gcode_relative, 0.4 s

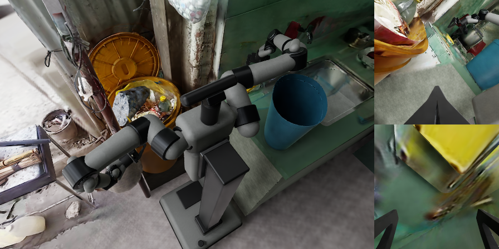R 362 -573 74, 12 -12 -99, 73 69 0, 89. L 256 203 21, 29 -96 0, -61 -18 77, 0. Base. Camera -309 273 991, 48 -27 -83, -50 -87 -1

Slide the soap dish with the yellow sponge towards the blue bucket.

T1 G91 G1 X-1.1 Y6.5 Z-7.6 A0.5 B1.2 C2.5 S90.0
